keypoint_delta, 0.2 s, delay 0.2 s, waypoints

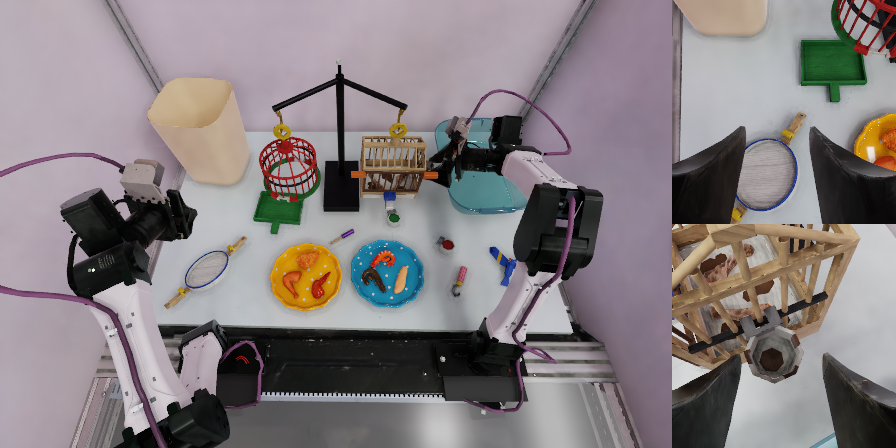R 236 690 588, -86 33 40, 42 -1 91, 58. L -341 565 375, 12 42 90, 99 0 -13, 45. Camera 849, -2 86 51, 100 3 0

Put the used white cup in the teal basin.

R496496500499502493501502502 L500500499505499500496499502
